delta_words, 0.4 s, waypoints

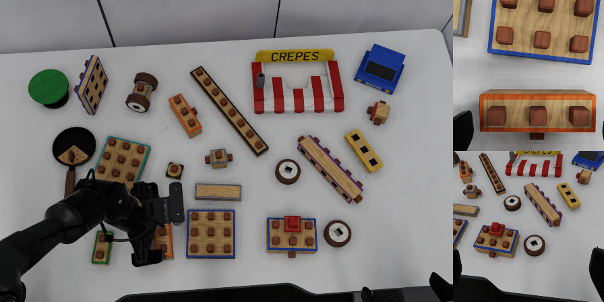R 251 703 92, -22 51 83, 97 9 21, 99. L -130 891 226, 26 97 2, 12 -1 -99, 99. Camera 940, 0 92 40, 100 0 0

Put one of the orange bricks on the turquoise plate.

L right 5 down 25
